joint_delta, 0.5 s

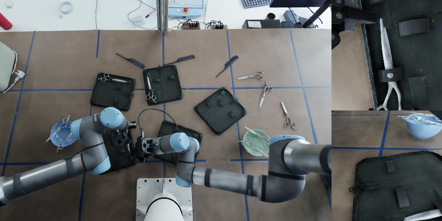R joints 12 -43 61 -14 104 -1, 251 157 21, -5 76 -65, 100 5 -1, 0. L joints -25 -114 -99 -101 -102 103, 373 201 19, 8 2 -100, -7 100 2, 56. Camera 149 1 1041, 29 -1 -96, -3 -100 1

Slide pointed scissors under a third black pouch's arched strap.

R501501496497499501499 L508503493501502494490
